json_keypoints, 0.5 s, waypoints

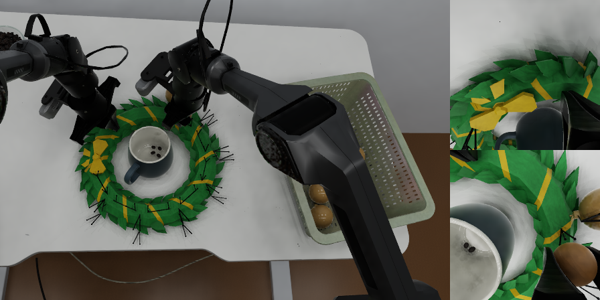R 439 -29 65, 8 9 -99, 81 -58 2, 37. L 420 119 45, 1 -33 -95, 87 -47 17, 0. Camera 5 0 850, 41 -13 -90, -5 -99 12
{"right": {"points": [429.0, -39.0, 183.8, 415.7, -12.1, 64.1, 462.1, -45.4, 65.1]}, "left": {"points": [418.6, 158.2, 158.5, 428.9, 114.3, 46.8, 411.6, 123.7, 43.3]}}

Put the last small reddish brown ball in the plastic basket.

{"right": {"points": [422.9, -146.2, 264.9, 432.4, -138.1, 145.2, 448.0, -150.4, 147.2]}, "left": {"points": [416.3, 159.0, 148.8, 425.0, 116.5, 36.5, 407.3, 126.1, 33.4]}}
